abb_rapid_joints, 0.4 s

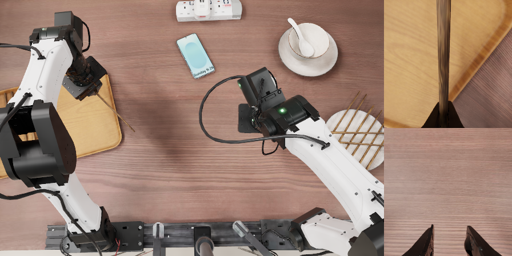R joints 27 80 58 -49 7 27, 280 -128 127, 34 3 -94, -3 -100 -4, 23. L joints 4 114 90 -66 1 -38, 377 289 83, -1 -1 -100, 70 -71 0, 5. Camera 16 18 889, 30 1 -95, -1 -100 -1
T_ROB_R: MoveAbsJ [27.4,80.0,58.3,-49.1,7.1,26.9], vmax, fine, tool0;
T_ROB_R: g_MoveTo 23.2;
T_ROB_L: MoveAbsJ [4.2,114.3,90.4,-66.3,0.9,-38.1], vmax, fine, tool0;
T_ROB_L: g_MoveTo 4.5;

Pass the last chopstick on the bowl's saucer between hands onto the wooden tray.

T_ROB_R: MoveAbsJ [23.2,80.7,56.1,-52.1,14.0,46.2], vmax, fine, tool0;
T_ROB_R: g_MoveTo 24.1;
T_ROB_L: MoveAbsJ [11.6,114.6,88.1,-64.9,0.5,-20.3], vmax, fine, tool0;
T_ROB_L: g_MoveTo 0.0;
